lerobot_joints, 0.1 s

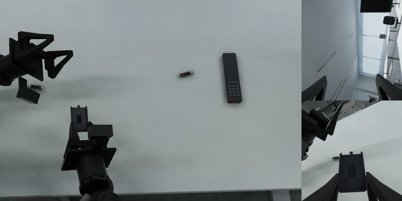R joints 10 -14 22 107 -16 -34 44, 405 75 115, 24 93 -28, 82 -35 -46, 37. L joints -27 30 -8 -109 -69 -6 -35, 454 230 201, 85 -37 37, 34 -14 -93, 67. Camera 404 -213 805, 22 34 -91, 83 -55 0
{"right_j1.pos": 10.3, "right_j2.pos": -13.8, "right_j3.pos": 22.1, "right_j4.pos": 107.2, "right_j5.pos": -15.6, "right_j6.pos": -34.0, "right_j7.pos": 44.4, "right_grip.pos": 42, "left_j1.pos": -27.2, "left_j2.pos": 30.3, "left_j3.pos": -7.6, "left_j4.pos": -108.9, "left_j5.pos": -68.6, "left_j6.pos": -6.1, "left_j7.pos": -35.3, "left_grip.pos": 75}

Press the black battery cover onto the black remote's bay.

{"right_j1.pos": 5.6, "right_j2.pos": -11.1, "right_j3.pos": 21.3, "right_j4.pos": 102.5, "right_j5.pos": -21.4, "right_j6.pos": -35.5, "right_j7.pos": 50.2, "right_grip.pos": 35, "left_j1.pos": -25.8, "left_j2.pos": 33.2, "left_j3.pos": -7.7, "left_j4.pos": -107.9, "left_j5.pos": -75.4, "left_j6.pos": -4.7, "left_j7.pos": -37.5, "left_grip.pos": 73}
